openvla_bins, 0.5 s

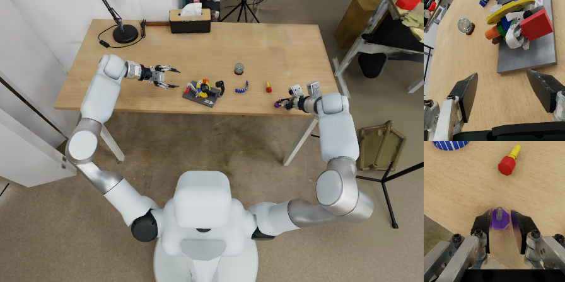R 322 -187 1062, -35 -21 91, 88 -41 24, 24. L -158 -293 1070, 82 0 58, -16 96 23, 59. Camera 877, 1 -48 -88

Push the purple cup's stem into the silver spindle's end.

126 126 134 128 128 128 0 128 128 128 128 128 128 153
